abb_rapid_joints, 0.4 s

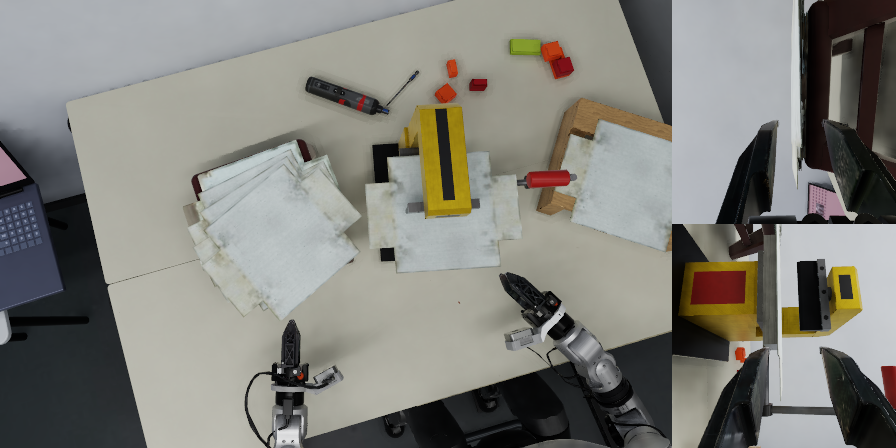R joints -10 -19 12 -26 -66 -6 21, 331 -48 163, 86 52 1, -1 -1 100, 35. L joints -18 64 2 43 38 -51 18, 349 337 157, 96 -28 0, 0 -1 -100, 32. Camera 350 260 1261, 14 -4 -99, -26 -97 0
T_ROB_R: MoveAbsJ [-9.9,-18.7,11.7,-25.9,-65.9,-6.4,20.7], vmax, fine, tool0;
T_ROB_R: g_MoveTo 35.4;
T_ROB_L: MoveAbsJ [-17.7,64.2,1.7,43.4,38.3,-50.6,17.7], vmax, fine, tool0;
T_ROB_L: g_MoveTo 31.7;

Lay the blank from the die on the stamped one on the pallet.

T_ROB_R: MoveAbsJ [-10.7,-17.5,13.6,-21.8,-67.6,-7.1,17.4], vmax, fine, tool0;
T_ROB_R: g_MoveTo 34.2;
T_ROB_L: g_MoveTo 31.9;
